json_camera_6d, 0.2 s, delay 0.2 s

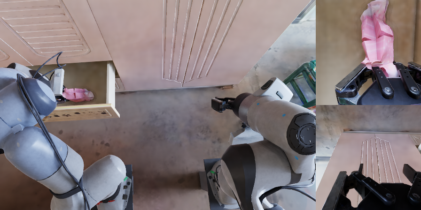R 238 -21 678, -4 -21 98, -100 8 -2, 88. L -507 -42 1137, 27 29 92, 9 94 -32, 30. Camera 1445, -1 -31 -95
{"right": {"position": [0.238, -0.021, 0.678], "rotation": [0.069, 0.976, 0.207, -0.997, 0.075, -0.023], "gripper": 0.088}, "left": {"position": [-0.507, -0.042, 1.137], "rotation": [0.959, -0.165, -0.228, 0.085, 0.943, -0.323], "gripper": 0.030}}

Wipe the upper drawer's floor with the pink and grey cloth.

{"right": {"position": [0.238, -0.021, 0.678], "rotation": [0.069, 0.976, 0.208, -0.997, 0.075, -0.023], "gripper": 0.088}, "left": {"position": [-0.591, -0.044, 1.143], "rotation": [0.968, -0.149, -0.204, 0.078, 0.945, -0.319], "gripper": 0.000}}
